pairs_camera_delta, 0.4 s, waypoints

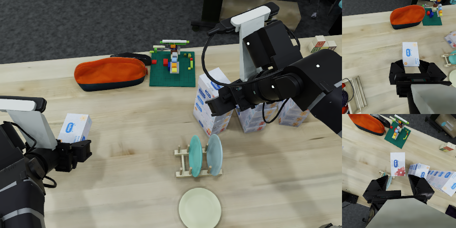R 146 -44 657, -25 5 97, 87 -43 25, 85. L -259 71 700, 13 -23 96, 99 6 -12, 56. Camera 768, 0 -49 -87

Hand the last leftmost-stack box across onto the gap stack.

R: position x=+10 y=+17 z=-53 rotation rx=+4.6 ry=-13.0 rz=-15.5 grip=-1 | L: position x=+120 y=-42 z=-63 rotation rx=+3.5 ry=+13.5 rz=+29.1 grip=-14
